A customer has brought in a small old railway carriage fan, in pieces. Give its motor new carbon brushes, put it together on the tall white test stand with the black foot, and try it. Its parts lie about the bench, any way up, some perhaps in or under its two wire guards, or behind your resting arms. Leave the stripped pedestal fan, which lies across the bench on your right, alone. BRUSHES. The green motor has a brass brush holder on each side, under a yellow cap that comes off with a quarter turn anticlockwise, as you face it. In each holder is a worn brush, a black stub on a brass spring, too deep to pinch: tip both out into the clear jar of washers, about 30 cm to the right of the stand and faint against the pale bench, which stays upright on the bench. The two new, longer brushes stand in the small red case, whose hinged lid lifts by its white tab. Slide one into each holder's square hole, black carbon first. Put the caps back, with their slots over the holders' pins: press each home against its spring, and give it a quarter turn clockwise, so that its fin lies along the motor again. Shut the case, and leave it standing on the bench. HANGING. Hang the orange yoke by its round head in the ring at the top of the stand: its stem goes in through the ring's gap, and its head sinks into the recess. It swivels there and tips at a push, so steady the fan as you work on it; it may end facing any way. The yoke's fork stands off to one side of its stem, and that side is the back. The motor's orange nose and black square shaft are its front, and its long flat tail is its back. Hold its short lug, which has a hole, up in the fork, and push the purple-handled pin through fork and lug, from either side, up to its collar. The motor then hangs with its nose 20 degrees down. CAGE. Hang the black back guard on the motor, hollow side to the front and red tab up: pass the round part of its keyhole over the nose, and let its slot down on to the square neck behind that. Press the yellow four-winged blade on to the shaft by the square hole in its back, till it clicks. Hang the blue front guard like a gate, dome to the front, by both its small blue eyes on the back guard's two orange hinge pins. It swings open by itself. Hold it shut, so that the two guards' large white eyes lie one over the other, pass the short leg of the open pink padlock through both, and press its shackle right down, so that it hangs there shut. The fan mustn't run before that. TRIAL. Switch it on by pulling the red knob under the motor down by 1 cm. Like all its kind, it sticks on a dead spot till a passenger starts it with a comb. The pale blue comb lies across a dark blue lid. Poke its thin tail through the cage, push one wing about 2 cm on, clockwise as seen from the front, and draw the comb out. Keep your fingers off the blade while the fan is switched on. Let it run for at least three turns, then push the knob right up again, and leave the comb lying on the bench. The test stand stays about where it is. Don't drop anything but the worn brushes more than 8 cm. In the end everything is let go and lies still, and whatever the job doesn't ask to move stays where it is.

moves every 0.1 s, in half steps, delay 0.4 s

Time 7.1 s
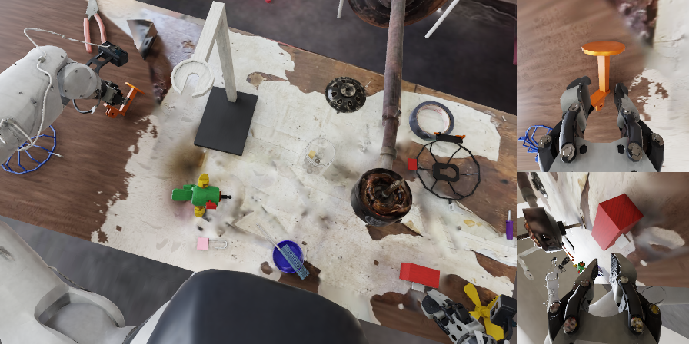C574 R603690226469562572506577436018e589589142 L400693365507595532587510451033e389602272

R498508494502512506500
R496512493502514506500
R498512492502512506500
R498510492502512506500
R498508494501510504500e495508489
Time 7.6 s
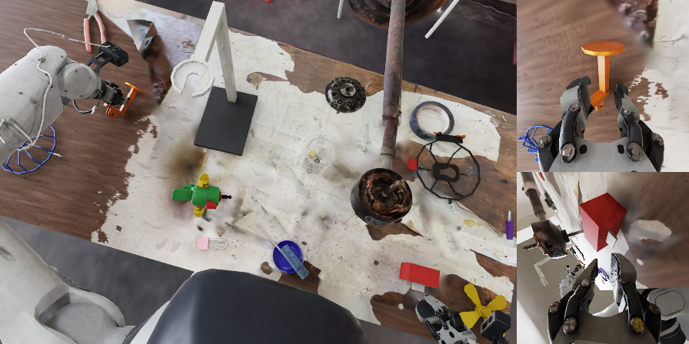C574 R602694224477558578492579439018e588590140 L400693365507595532587510451033e389602272

R498504499e495506491
hold
hold
hold
R502508508 L502528508
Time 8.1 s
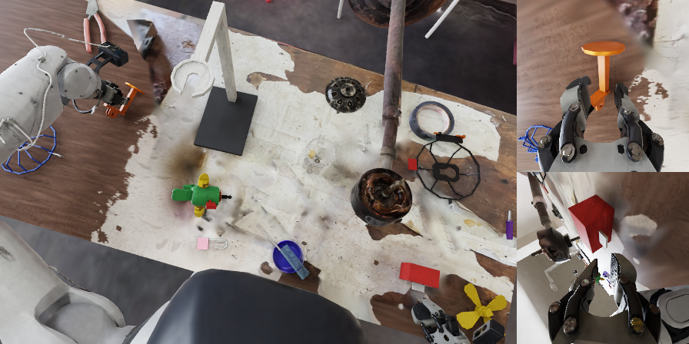C574 R601696222482556581482579441018e588591139 L400693365507595532587510451033e389603273

R504514515 L504558515498502499500
R502512514 L502552506
R504512515 L497534503
R505516519 L500526508
R506518523 L501518504500500500468
R506518523499498498500 L500506500500500500468
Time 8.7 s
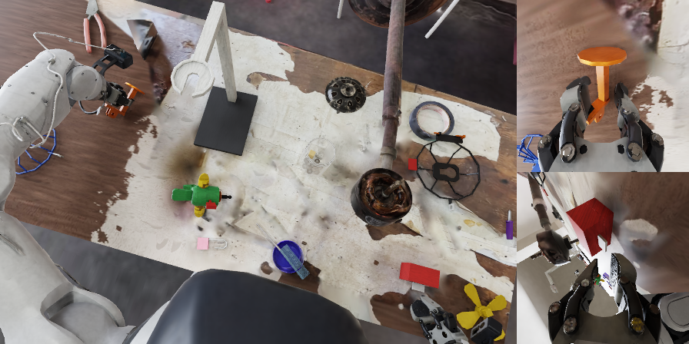C574 R602697223482556581481579441018e590593139 L400700367508595531586510450033e392606275

R507490525486496504500 L500500500500498500481
R505462526475496509500 L500500500500498500482
R509450535473496507500 L500500500500500500482
R511456541472496510500
R512466544472494510500
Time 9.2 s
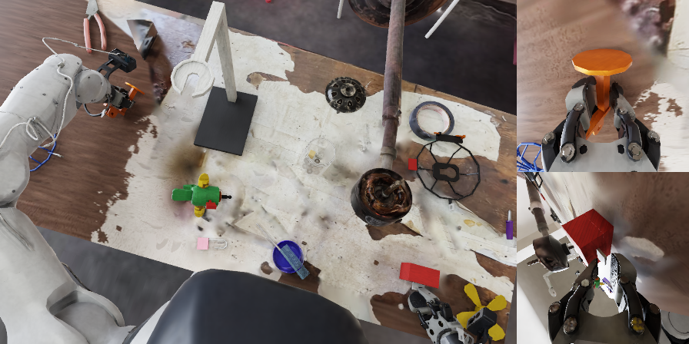C574 R603701228482559579481577439018e594596140 L400704368508595531586510450019e394609277

R514476546471496508500
R510484545470496510500
R511490541470496510500
R510496539470498510500
R510500539470498510500
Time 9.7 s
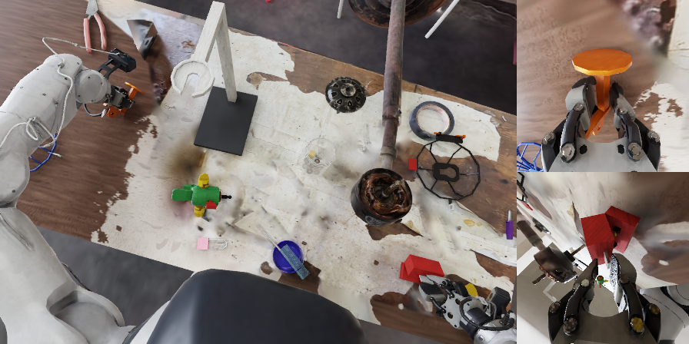C574 R605693236473576559476554420018e595593145 L400704368507595531586510450019e394609277

R510504539470498510500
R510508539470500510500e539516585
R508514537470500512500e516462624
R509522525468500511500
R507522511476500504500
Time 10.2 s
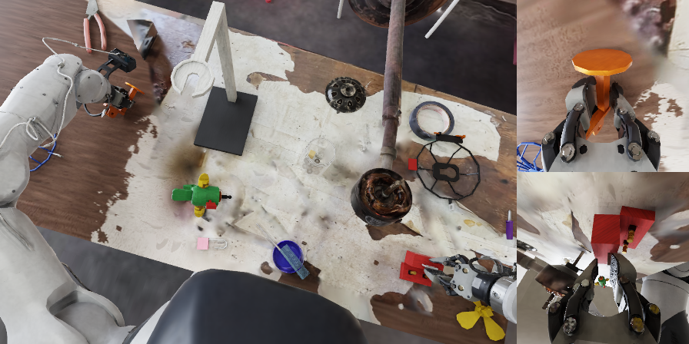C574 R607692243464587533473524407018e606599158 L400704368507595531586510450019e394609277

R503504503490498501500e484466556
R500486500e478460535
R504484499
R501490498
R500488500e480470524
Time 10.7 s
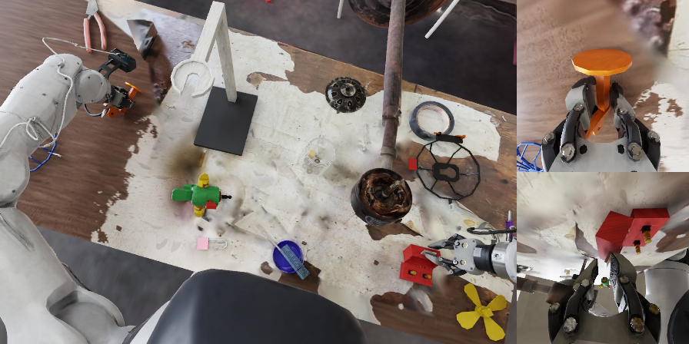C574 R609693250457589514472502404018e609595180 L400704368507595531586510450019e394609277

R500486500e471462532
R503490495
R501492496
R499496498e486484518
Re486486518
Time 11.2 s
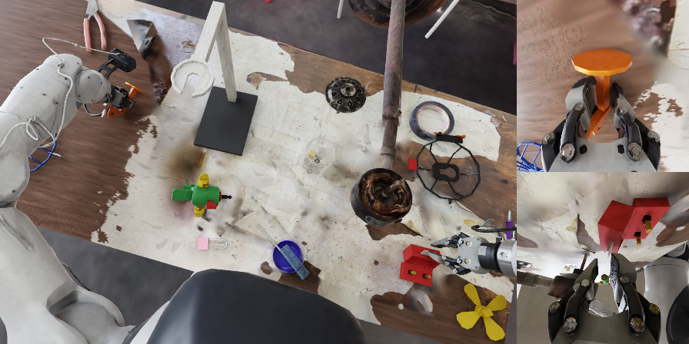C574 R609689251457589514472502404018e605588186 L400704368507595531586510450019e394609277

R501502496
hold
hold
hold
L500470500
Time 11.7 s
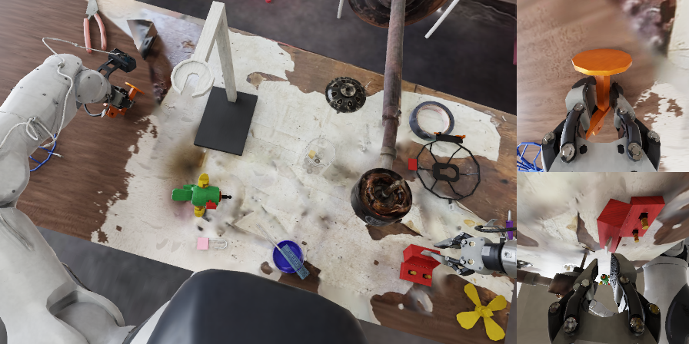C574 R609688250458590513472501404018e601583190 L400704368507595531586510450019e393608277

L499440498
L511444495506502492490
L521470484507506486490
L534480466508510477490
L550474462513514470490
L535480474509510479490
L535478476507508481490
